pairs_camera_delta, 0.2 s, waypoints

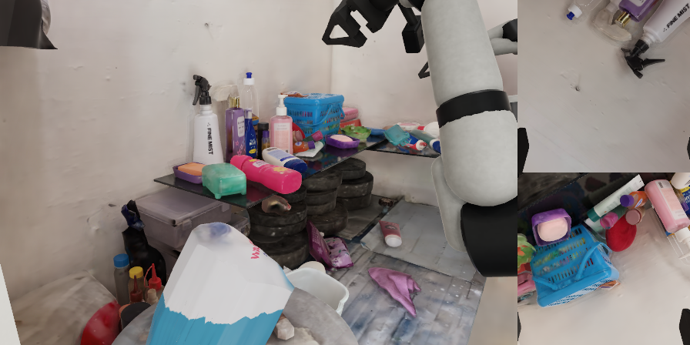R 438 -233 923, -64 43 63, -75 -19 -63, 89. L 140 -259 624, -45 10 89, -50 80 -34, 89. Camera 574, 0 -95 -31

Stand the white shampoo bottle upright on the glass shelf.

R: grip=-1 | L: position x=-10 y=-20 z=+20 rotation rx=+1.0 ry=+2.4 rz=-0.8
